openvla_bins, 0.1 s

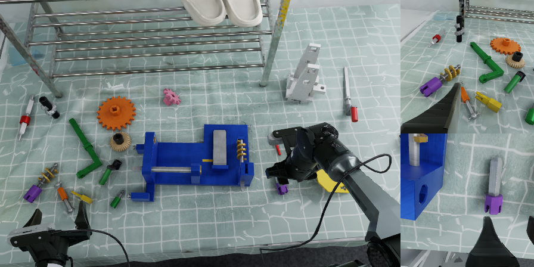R 224 114 849, 1 47 88, 98 -16 8, 42. L -318 176 765, -14 -68 72, 98 -17 3, 95. Camera 899, -1 -43 -90

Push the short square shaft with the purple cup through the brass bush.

127 128 129 126 128 127 113 128 128 128 128 128 128 255
